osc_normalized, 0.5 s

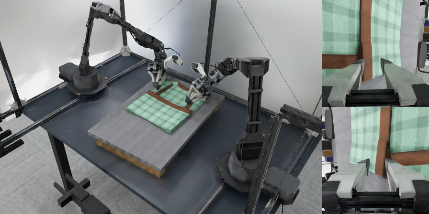R 121 -102 131, -73 36 -59, 64 4 -77, 25. L 114 83 134, -65 -45 -60, -65 -7 76, 26. Camera -827 -729 989, 60 50 -62, 64 -77 0

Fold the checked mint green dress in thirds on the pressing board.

[0.094, -0.029, 0.105, -0.042, -0.196, -0.055, 0.16, 0.086, 0.046, 0.101, 0.061, -0.178, 0.055, 0.15]
